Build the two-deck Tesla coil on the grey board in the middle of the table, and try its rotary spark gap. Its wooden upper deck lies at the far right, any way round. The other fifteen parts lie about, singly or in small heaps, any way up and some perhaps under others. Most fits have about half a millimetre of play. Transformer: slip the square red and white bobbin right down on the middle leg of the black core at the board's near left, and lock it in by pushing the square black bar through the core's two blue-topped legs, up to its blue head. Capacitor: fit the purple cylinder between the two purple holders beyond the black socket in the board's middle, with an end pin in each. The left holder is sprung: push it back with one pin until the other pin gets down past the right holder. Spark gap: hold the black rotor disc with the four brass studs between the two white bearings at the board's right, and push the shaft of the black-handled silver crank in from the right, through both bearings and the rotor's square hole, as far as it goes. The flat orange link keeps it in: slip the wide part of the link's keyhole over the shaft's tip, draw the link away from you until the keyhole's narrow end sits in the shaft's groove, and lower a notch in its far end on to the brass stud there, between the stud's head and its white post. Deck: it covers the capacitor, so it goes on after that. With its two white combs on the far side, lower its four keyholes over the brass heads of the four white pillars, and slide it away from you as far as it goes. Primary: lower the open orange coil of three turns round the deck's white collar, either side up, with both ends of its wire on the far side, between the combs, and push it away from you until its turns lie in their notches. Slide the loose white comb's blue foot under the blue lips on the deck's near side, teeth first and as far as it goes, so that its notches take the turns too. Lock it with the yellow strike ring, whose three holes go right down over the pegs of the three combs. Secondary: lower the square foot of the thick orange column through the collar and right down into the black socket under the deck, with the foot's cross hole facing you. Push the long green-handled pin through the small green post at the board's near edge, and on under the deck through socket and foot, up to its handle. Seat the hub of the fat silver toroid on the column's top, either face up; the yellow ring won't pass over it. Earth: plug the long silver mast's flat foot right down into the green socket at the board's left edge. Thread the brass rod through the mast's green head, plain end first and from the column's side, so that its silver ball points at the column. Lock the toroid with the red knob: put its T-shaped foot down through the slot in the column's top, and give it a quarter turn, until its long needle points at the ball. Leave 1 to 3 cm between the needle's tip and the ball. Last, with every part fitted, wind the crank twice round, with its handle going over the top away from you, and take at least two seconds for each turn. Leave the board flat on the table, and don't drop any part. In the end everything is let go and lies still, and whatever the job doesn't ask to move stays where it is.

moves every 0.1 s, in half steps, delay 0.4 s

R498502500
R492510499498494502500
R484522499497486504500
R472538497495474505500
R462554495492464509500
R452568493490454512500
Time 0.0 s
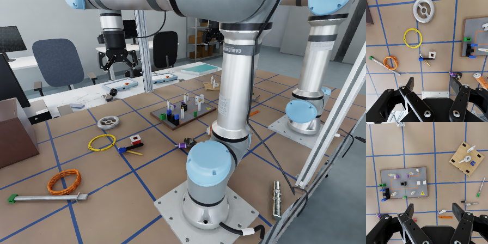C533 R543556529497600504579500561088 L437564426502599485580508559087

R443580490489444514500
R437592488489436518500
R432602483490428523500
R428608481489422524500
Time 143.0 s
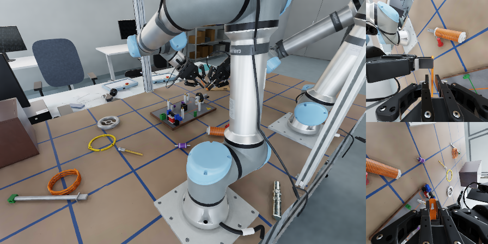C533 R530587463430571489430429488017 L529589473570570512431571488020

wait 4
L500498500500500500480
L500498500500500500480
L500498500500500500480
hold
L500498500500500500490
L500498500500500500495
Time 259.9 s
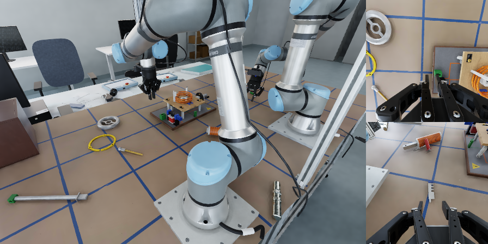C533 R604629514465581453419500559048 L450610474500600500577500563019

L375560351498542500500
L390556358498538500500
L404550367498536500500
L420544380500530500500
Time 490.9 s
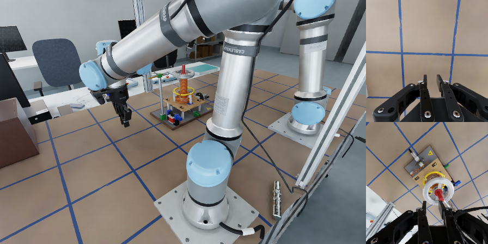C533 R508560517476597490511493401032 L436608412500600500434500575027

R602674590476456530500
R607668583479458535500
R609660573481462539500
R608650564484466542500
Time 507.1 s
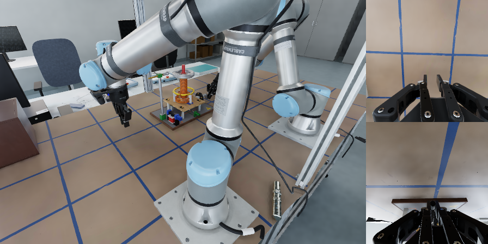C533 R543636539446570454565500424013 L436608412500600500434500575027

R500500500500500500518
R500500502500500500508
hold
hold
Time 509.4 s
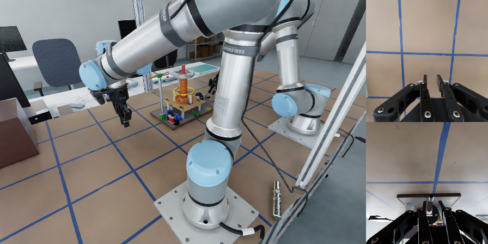C533 R547627543446570454565500424030 L436608412500600500434500575027

R502450502
R502448500
R502452500
R502464500
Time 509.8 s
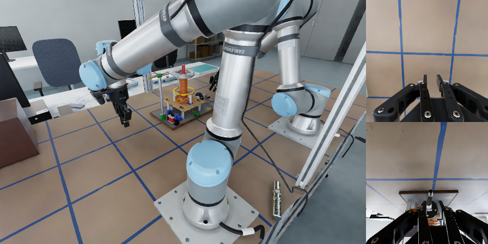C533 R549623544446570454565500424030 L436608412500600500434500575027

R500476500
R500486500
R500492500
R500494500
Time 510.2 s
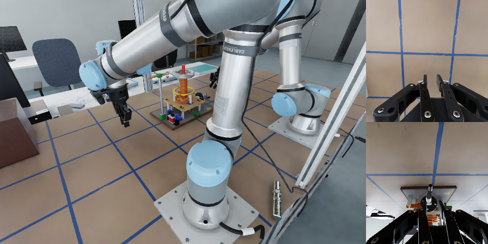C533 R549617544446570454565500424030 L436608412500600500434500575027

R500496500
hold
hold
hold
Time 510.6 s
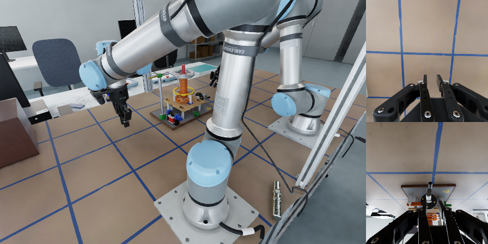C533 R549616544446570454565500424030 L436608412500600500434500575027

hold
hold
hold
hold
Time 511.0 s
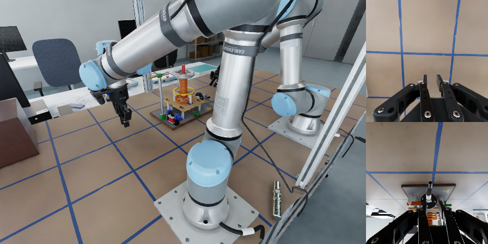C533 R549615544446571454565500424030 L436608412500600500434500575027

hold
hold
hold
hold
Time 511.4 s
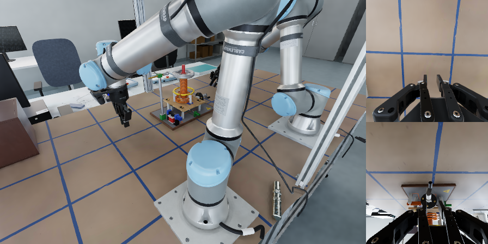C533 R549615544446571454565500424030 L436608412500600500434500575027

hold
hold
hold
hold
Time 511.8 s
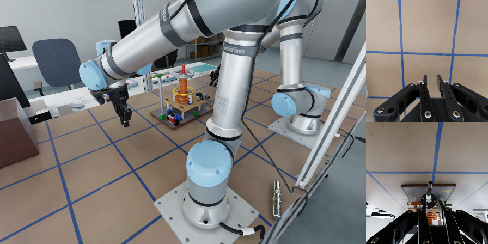C533 R549615544446571454565500424030 L436608412500600500434500575027

hold
hold
hold
hold
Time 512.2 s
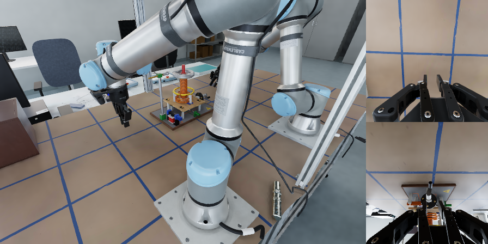C533 R549615544446571454565500424030 L436608412500600500434500575027

done
